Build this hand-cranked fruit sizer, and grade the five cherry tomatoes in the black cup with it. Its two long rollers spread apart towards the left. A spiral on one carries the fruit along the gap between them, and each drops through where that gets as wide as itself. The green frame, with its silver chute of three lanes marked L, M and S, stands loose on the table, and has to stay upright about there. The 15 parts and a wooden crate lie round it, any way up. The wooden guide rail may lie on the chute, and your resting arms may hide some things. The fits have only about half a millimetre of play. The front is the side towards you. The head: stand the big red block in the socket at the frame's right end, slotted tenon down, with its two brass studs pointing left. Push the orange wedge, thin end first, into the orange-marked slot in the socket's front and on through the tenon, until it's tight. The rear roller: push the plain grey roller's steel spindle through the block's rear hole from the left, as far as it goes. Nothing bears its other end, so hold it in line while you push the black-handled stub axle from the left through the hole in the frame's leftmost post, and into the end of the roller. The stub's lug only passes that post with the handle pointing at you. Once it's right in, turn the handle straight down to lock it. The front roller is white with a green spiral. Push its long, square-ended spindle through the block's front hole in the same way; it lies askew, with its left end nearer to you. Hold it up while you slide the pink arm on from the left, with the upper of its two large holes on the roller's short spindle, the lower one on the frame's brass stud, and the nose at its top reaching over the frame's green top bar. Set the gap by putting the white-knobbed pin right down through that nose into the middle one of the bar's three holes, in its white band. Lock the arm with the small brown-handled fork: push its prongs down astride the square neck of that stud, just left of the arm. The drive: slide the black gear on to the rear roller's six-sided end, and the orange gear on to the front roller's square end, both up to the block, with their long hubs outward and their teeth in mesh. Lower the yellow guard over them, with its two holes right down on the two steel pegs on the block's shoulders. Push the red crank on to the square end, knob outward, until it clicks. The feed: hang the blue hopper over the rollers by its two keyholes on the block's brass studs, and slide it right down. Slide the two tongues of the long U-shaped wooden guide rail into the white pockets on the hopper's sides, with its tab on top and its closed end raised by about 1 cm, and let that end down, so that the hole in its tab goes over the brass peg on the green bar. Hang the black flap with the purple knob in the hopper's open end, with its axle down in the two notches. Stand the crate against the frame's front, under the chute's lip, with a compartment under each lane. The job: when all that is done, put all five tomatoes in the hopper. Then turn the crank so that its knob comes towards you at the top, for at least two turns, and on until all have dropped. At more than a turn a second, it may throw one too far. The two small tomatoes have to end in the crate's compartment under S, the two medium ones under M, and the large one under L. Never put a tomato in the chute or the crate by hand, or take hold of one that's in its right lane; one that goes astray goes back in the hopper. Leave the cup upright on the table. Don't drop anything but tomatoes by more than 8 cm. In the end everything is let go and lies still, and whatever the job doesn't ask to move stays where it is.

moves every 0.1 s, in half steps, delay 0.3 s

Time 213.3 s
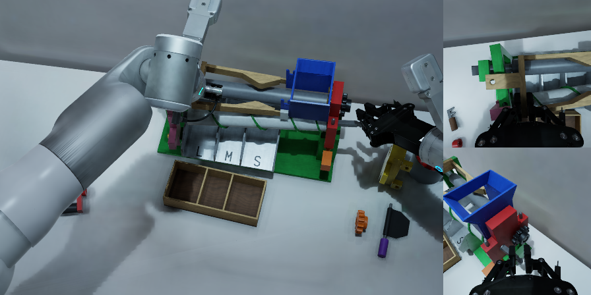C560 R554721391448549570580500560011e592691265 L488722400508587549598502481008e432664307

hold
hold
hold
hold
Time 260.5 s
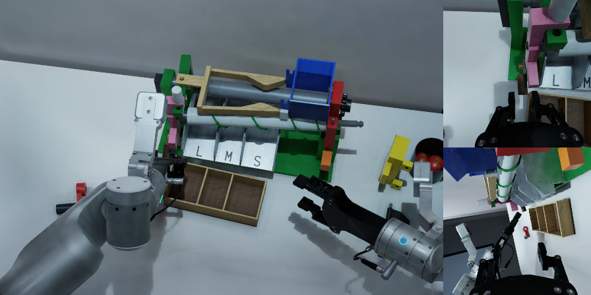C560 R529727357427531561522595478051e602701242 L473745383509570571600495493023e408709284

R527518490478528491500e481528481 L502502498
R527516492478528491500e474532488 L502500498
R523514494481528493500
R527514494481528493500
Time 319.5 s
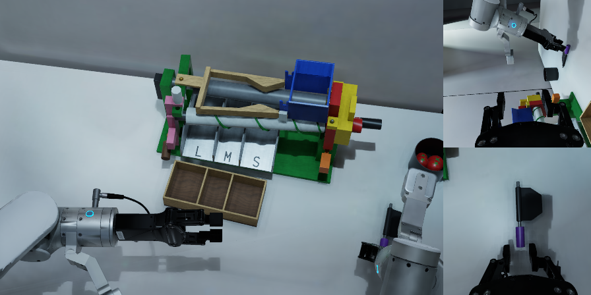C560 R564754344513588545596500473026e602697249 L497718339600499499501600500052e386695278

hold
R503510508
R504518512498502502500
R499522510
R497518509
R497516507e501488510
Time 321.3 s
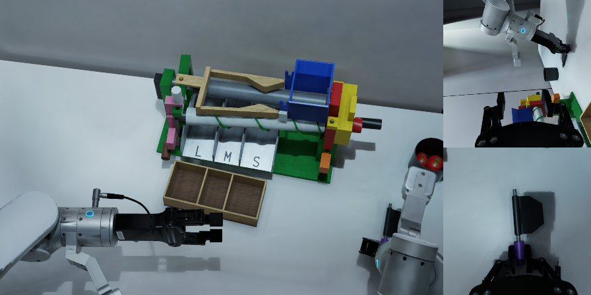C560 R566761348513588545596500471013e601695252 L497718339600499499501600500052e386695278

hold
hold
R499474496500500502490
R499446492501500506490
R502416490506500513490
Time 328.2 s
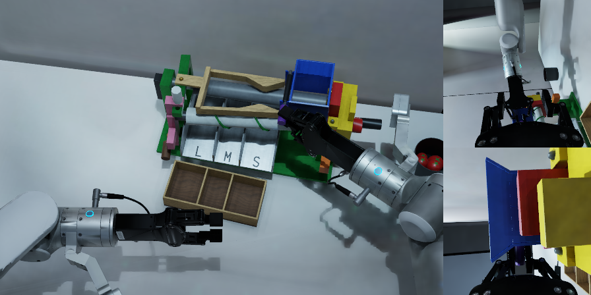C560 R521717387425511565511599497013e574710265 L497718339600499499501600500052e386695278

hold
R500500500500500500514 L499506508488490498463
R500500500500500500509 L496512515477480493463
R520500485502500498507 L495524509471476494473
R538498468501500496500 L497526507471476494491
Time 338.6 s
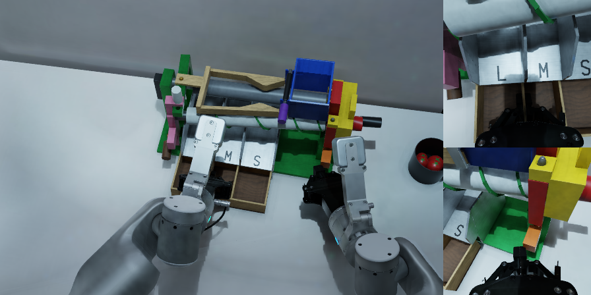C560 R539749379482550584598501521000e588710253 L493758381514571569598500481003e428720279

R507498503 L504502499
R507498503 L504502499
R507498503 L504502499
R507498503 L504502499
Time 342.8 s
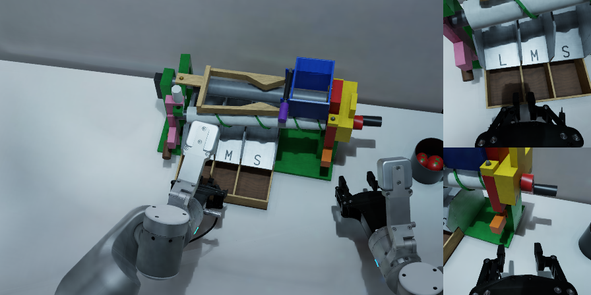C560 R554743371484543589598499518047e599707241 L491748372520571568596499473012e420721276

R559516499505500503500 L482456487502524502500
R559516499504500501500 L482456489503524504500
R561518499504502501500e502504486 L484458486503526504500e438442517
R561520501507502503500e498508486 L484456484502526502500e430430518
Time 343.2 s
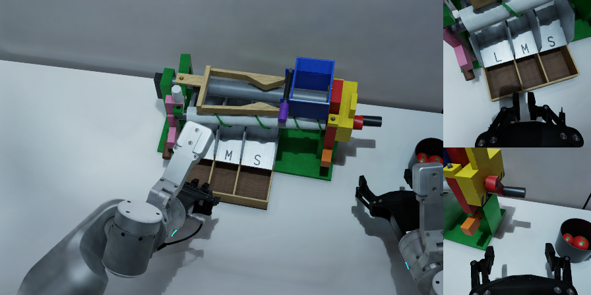C560 R569743372485536592599499516070e602705237 L488741367533571562589499455012e407714278

R555522500505502505500 L478458489503522504500
R541532502505502503500 L487472496502512502500
R533538503505500503500 L494486503
R521542503503500504500 L498494502e485470510
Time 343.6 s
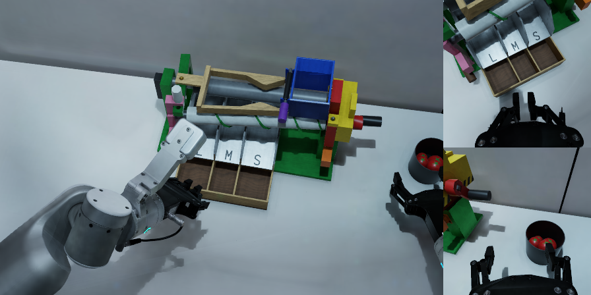C560 R583743374488530594599499513070e602705235 L486734363543572555580499439012e397705280

R512534502 L501494504e482464513
R497526507 L495492507
R492522511 L499494504
R488520512 L498496502
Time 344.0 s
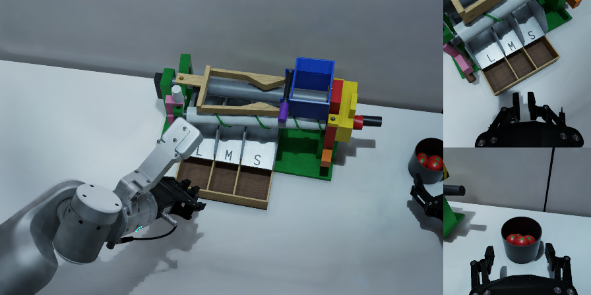C560 R590748375489526596599499511070e601706236 L486733362544572554579499438012e394701281

R487520510500498502500 Le487472508
R487518510 Le487468510
R485520508 L496498503
R487518510
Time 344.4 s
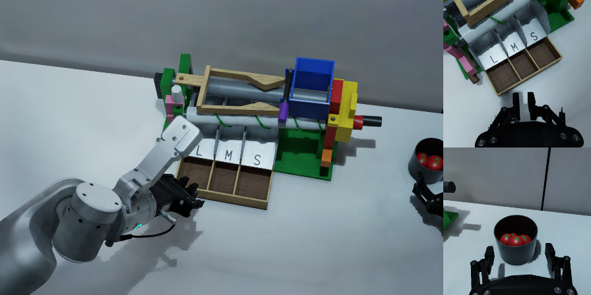C560 R592750378490526596599499511070e599707239 L485733363543572555579500438012e393699282

R487516506
R484512500
R484510498 Le493484505
R483512496 Le495486505
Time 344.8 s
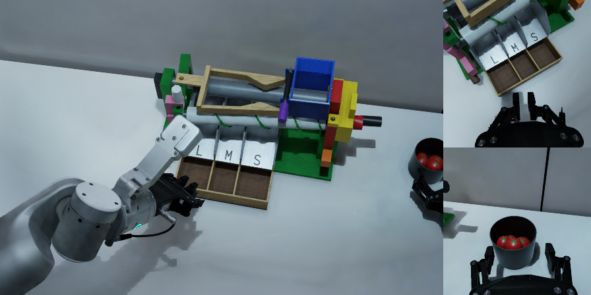C560 R593752380490525596599499511070e597708241 L485732363543572555579500438012e392696283

R483512496
R483512496
R488508498
R493506497
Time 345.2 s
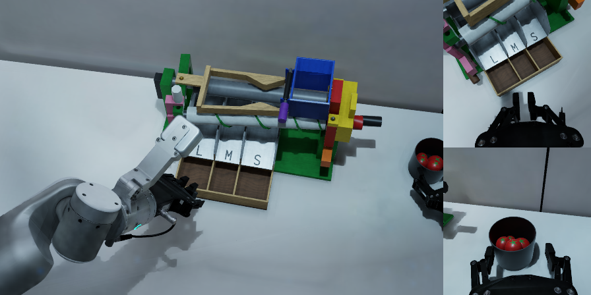C560 R592752380489525596599499511071e597708242 L485732363543571555579500438012e391695283

R496504499
R498504498
hold
hold
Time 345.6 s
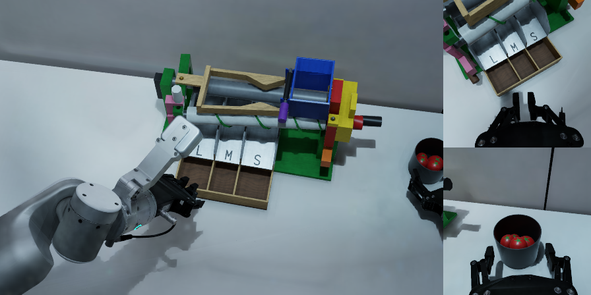C560 R591753380489526596599500512071e597708242 L485732363543572555579500438012e391695283

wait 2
R498502512500496502500
R497504521500494502500
R498498527502496500500
R499496522502496498500
R499496518
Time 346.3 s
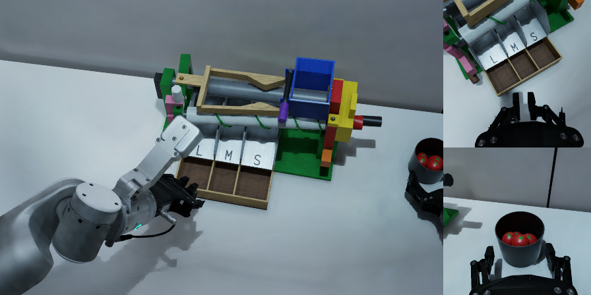C560 R590754382486527595599501515071e596709244 L485732363543571555579500438012e391694283

R500496516
R498498516
R496498517
R498496512
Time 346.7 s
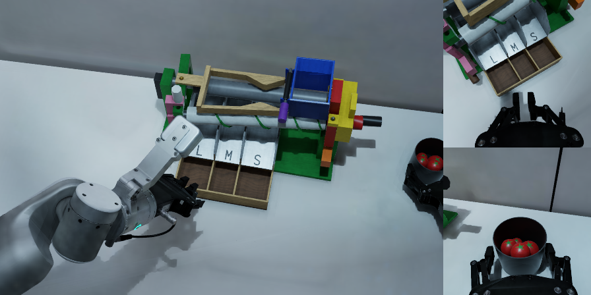C560 R590755385484527595599501516071e593708248 L485732363543571555579500438012e391694283

R499494506500500500460
R500494502500500500460
R500494502500500500460
R502494502502500500460
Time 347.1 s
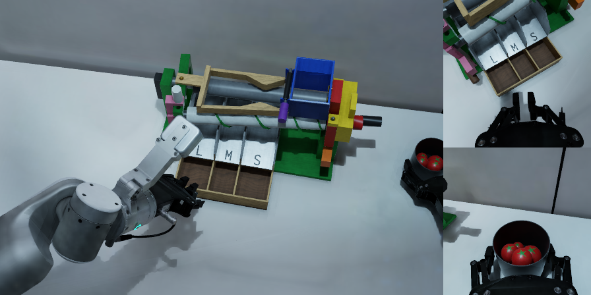C560 R589755387484527595599501516060e592708250 L485732363543571555579500438012e391694283

R504494501502500500460
R504496501
R502496502
hold
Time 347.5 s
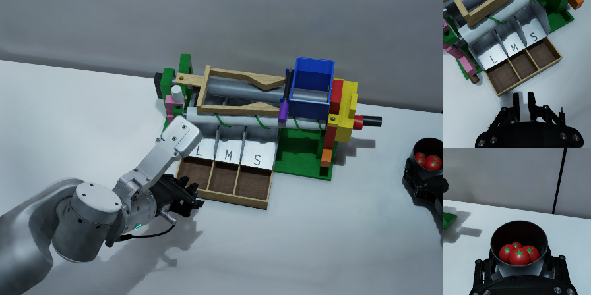C560 R589755387484527595599501517060e592708250 L485732363543571555579500438012e391694283

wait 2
R496470503500498498490
R492440503500496498490
R481412511503490495490
R470404517505484491490
R459396522504480489490
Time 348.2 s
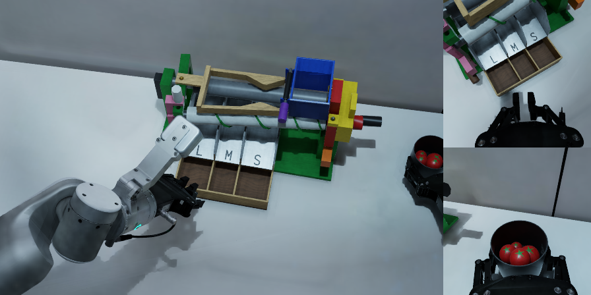C560 R588750387483527595598500518060e594706250 L485732363543571555579500438012e391694283

R455394525504478487490
R453390527504478487490
R455390527504478487490
R452394529506478487490
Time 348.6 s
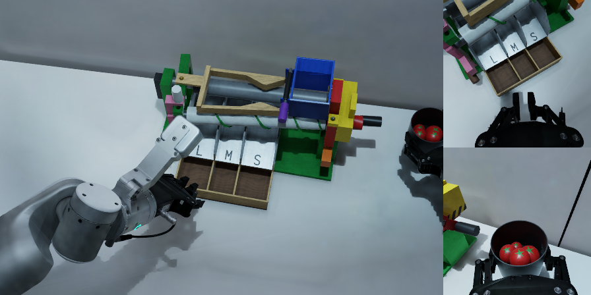C560 R582733390474526593596494529060e598701251 L485732363543571555579500438012e391694283

R450402532506478487490
R442432535504480489490
R441458537503482491490
R444478535501484492490
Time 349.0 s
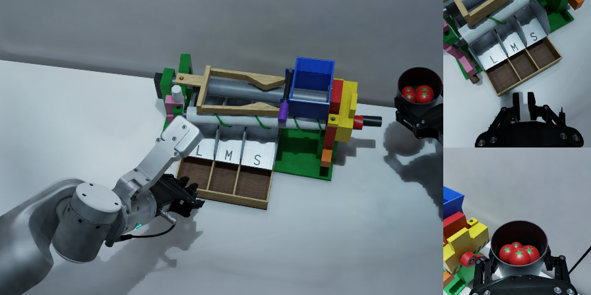C560 R573712395462527588589484543060e598693257 L485732363543571555579500438012e391694283

R448484532503488491490
R452492529505490491490e461492538
R455498525503490491490
R464498519501492496490
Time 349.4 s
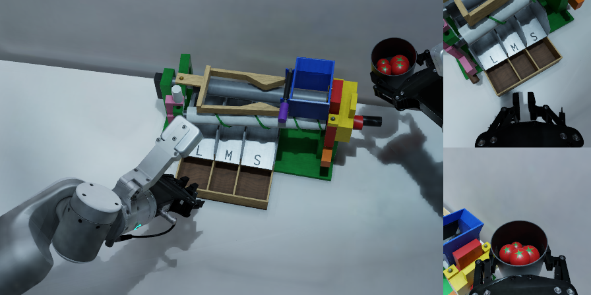C560 R562704402453528584582477553060e593687267 L485732363543571555579500438012e391694283

R480498513
R481500509504498489490
R479498507510496482490
R475496506510496482490
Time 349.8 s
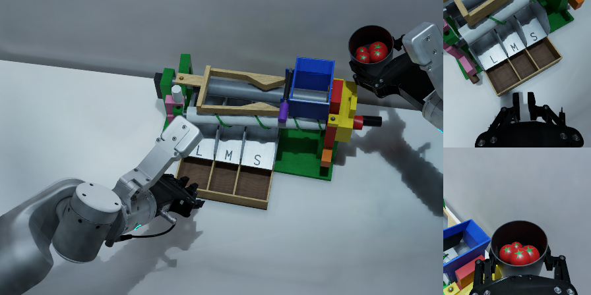C560 R555703407449529581577472558060e587685273 L485732363543571555579500438012e391694283

R484498504504498489490
R486496498509498480490
R487494496516498469490
R485494494517498467490
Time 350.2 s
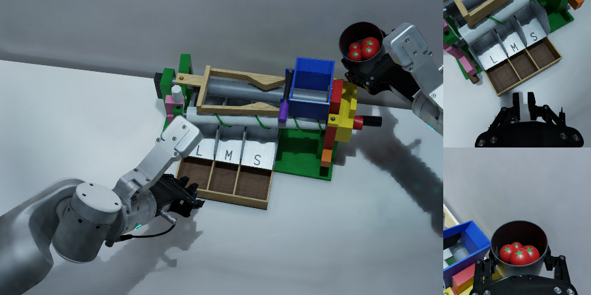C560 R552703408451529582573462557060e586684274 L485732363543571555579500438012e391694283

R489496494517500467490
R491498495509500480490
R495504497
hold
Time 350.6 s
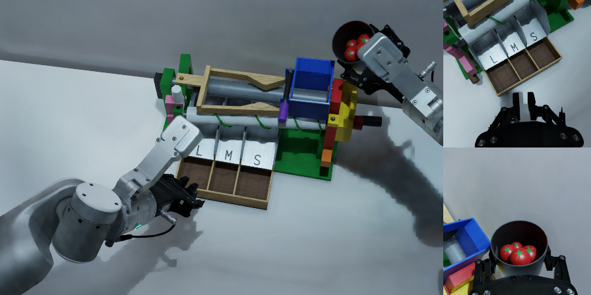C560 R550701408457530585562442552060e588684273 L485732363543571555579500438012e391694283

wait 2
R500504500508500485490
R500508498516500471490
R495508495517500467490
R495512495515500465490
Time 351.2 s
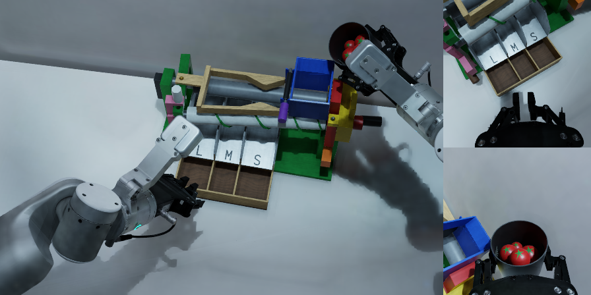C560 R549701407459530586558435550060e589684272 L485732363543571555579500438012e391694283

R493512497515500467490
R495508497516500471490
R495502497511500476490
R497500496507500481490
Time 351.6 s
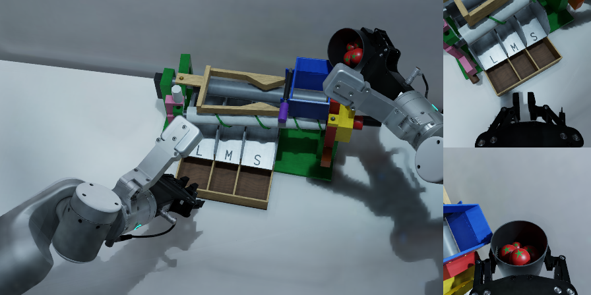C560 R549703407467528590540418541060e591683270 L485732363543571555579500438012e391694283

R496494499510500484490
R498496498510500484490
R496498499510500482490
R496494499510500482490
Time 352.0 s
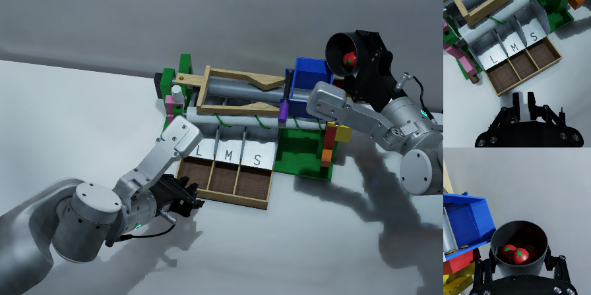C560 R548703406471526592526409533060e592683270 L485732363543571555579500438012e391694283

R496494499508500483490
R498494498508500485490
R496494499510500484490
R495496497510500482490
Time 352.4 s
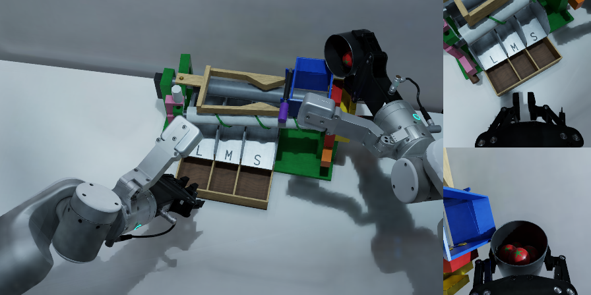C560 R548702406474523594514405527060e593682269 L485732363543571555579500438012e391694283

R495496497510500482490
R496496499510500484490
R495496497508500485490
R493496497508500483490
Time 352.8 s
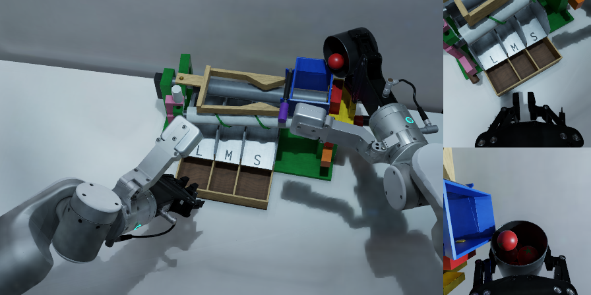C560 R547701406477520595502402521060e593682269 L485732363543571555579500438012e391694283

R493494497510500482490
R493494497510500482490
R493496497510500484490
R496494499510500484490
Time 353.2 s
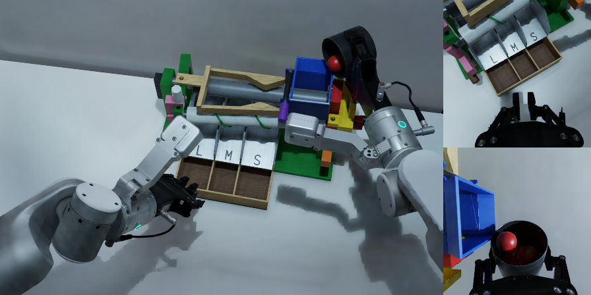C560 R546700405479516596490402515060e593681269 L485732363543571555579500438012e391694283

R493496497508500483490
R491494497510500482490
R491496497510500482490
R491498497508500485490
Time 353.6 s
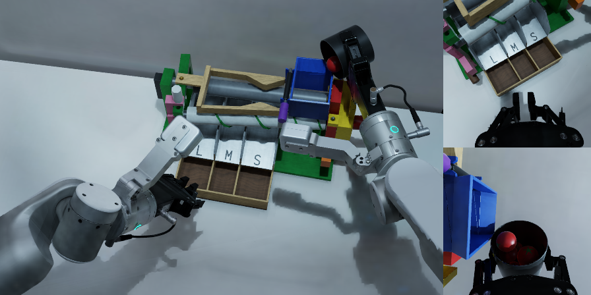C560 R545699405481512597479403508060e593680270 L485732363543571555579500438012e391694283

R490496498508500485490
R490496498510500482490
R489496496510498482490
R489498496510498484490
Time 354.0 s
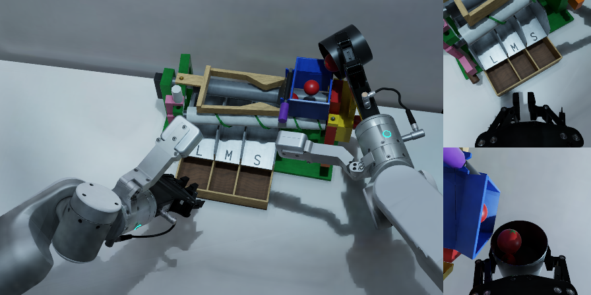C560 R544698404483508598465406502060e593679270 L485732363543571555579500438012e391694283

R491498497510500484490
R490500498508500483490
R490498498508500483490
R491498497510500482490
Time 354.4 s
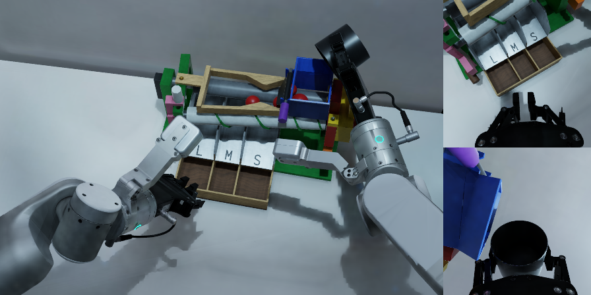C560 R543698403483504598455411496060e593679271 L485732363543571555579500438012e391694283

R491502497510500482490e496506503
R490502498508500485490
R493506497506500485490
R493504497508500483490
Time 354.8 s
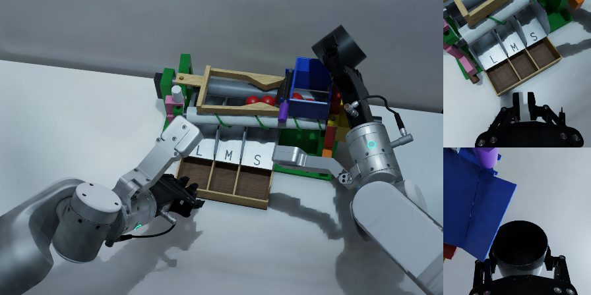C560 R542697403483499599444418490060e592678271 L485732363543571555579500438012e391694283

R493500497510500482490
R491500497510500484490
R496502499505500491490
hold
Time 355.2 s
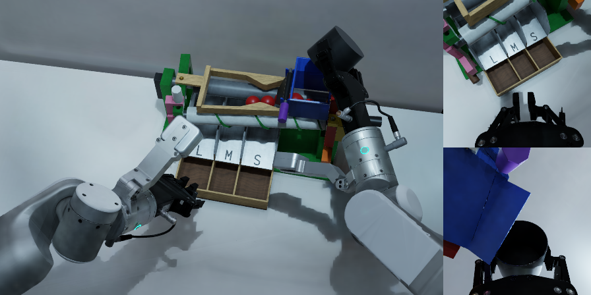C560 R540697402483495598435426485060e592678272 L485732363543571555579500438012e391694283

hold
hold
hold
R504480499501502504490
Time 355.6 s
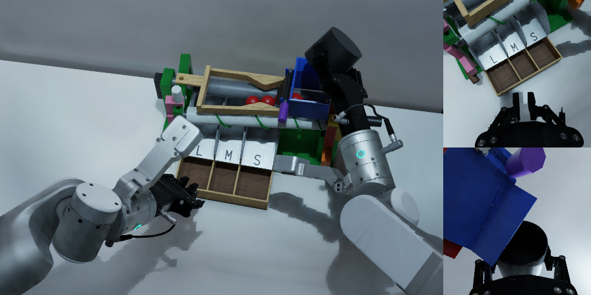C560 R540697402482493598431430483060e592678272 L485732363543571555579500438012e391694283

R508460499499502508490
R526460496499502518490
R537474492498504527490
R547492489497506533490
R547502489497506537490
R551504488497506537490
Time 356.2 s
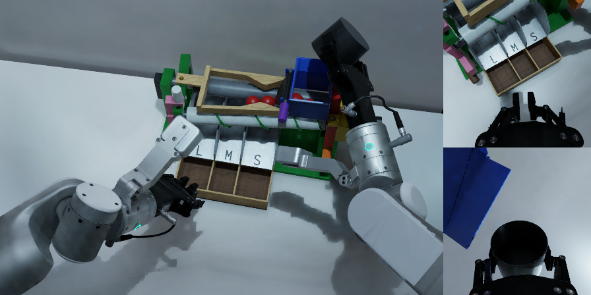C560 R543691401484492598438424484060e593677271 L485732363543571555579500438012e391694283

R549504489495506537490
R549504489495506537490
R549504489497506537490
R549506489497506537490
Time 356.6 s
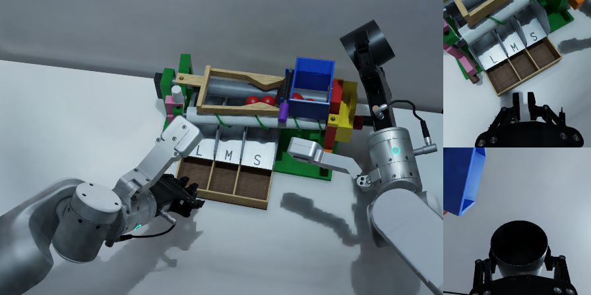C560 R552690399491491599459410488060e597681266 L485732363543571555579500438012e391694283

R549506491497506537490
R543512492495506537490
R539520490495506537490
R531532491497506537490
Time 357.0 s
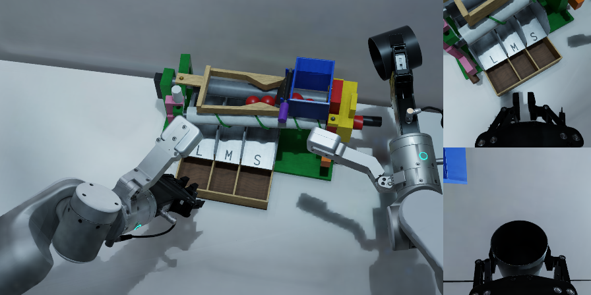C560 R562690397497492600484402491060e599685262 L485732363543571555579500438012e391694283

R527542494497506537490
R523550494495506537490
R521548495495506537490
R521548495495506537490
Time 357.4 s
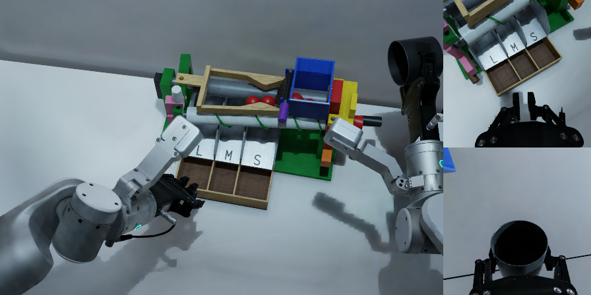C560 R570696396504494600513401494060e600690258 L485732363543571555579500438012e391694283

R521548495495506537490
R523548494497506537490e484540486
R523548494497506537490e484538486
R523552494495506537490
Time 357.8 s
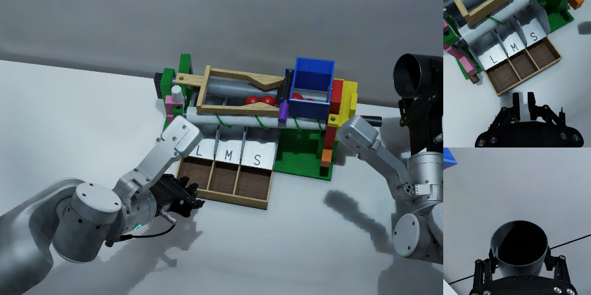C560 R574703395509498600536407495060e598696256 L485732363543571555579500438012e391694283

R523548494495506537490
R523548494495508537490
R523548494497508537490
R521548493497506537490
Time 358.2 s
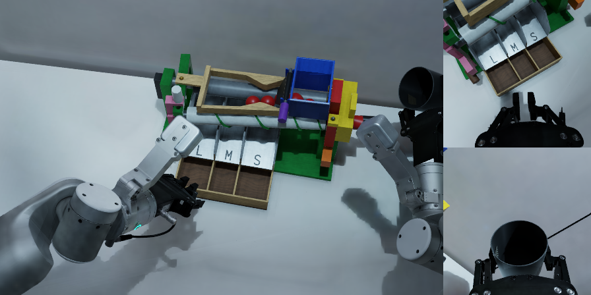C560 R578712394512503599559419495060e595702254 L485732363543571555579500438012e391694283

R523548493495506537490
R521548495495506537490
R521548495497506537490
R521548495497506537490
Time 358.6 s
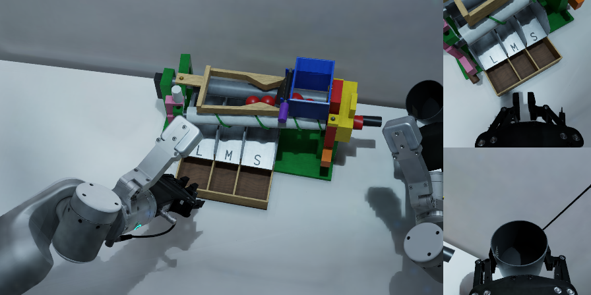C560 R583721393515509598578438494060e593706252 L485732363543571555579500438012e391694283

R523548494495506537490
R523548494495506537490
R523548493495506537490
R521548493497506537490
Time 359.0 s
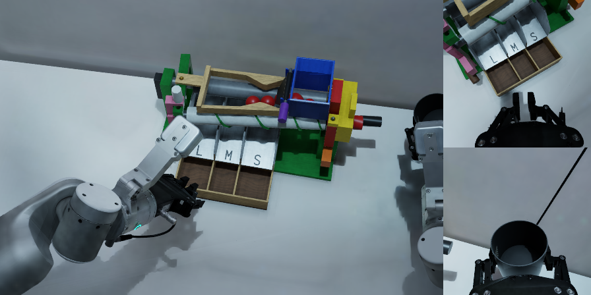C560 R587730393516516597591460492060e590710250 L485732363543571555579500438012e391694283

R521546495497506537490
R518548495496506529490
R516540496497504521490
R508534497498502514490
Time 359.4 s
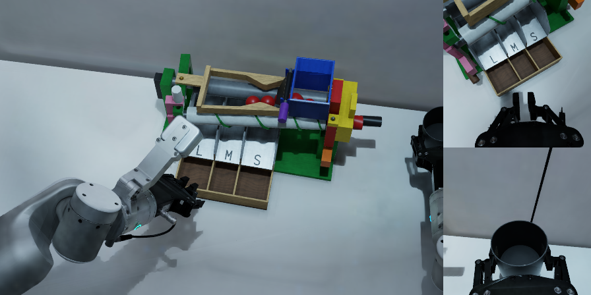C560 R591739392514522596598486489060e588712250 L485732363543571555579500438012e391694283

R506528497499502508490
R500524498
R500522498
R500520498
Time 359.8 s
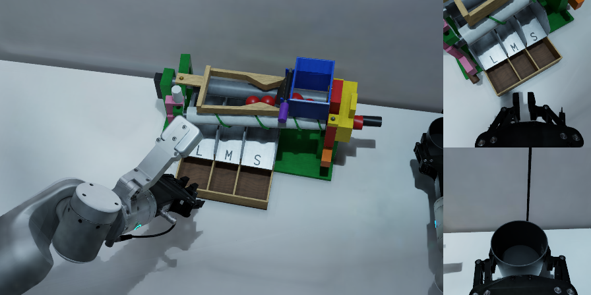C560 R594746391514525596599499486060e586714250 L485732363543571555579500438012e391694283

R500518498
R498518498500500502490
R498516498
R498510498
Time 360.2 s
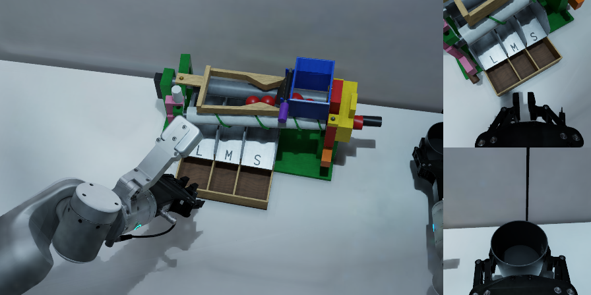C560 R594750391514526596599500486060e584714250 L485732363543571555579500438012e391694283

R500506498
hold
hold
hold
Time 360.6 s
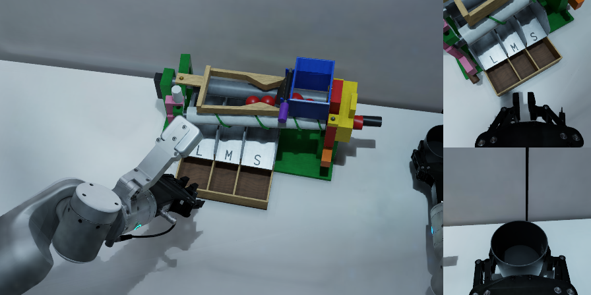C560 R594751391514526596599500486060e584715251 L485732363543571555579500438012e391694283

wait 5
R498506500
R498512500
R498516500498500500490
R500510502
R500506502
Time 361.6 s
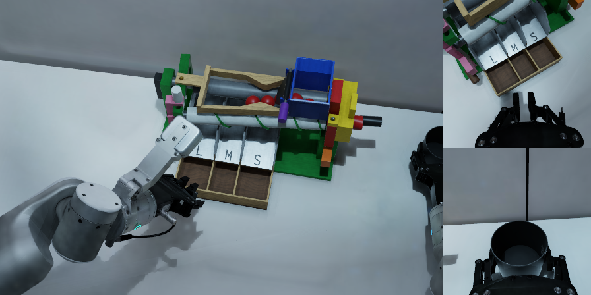C560 R594753391514526596599501486060e583715251 L485732363543571555579500438012e391694283

R502506502
R502504502
hold
hold
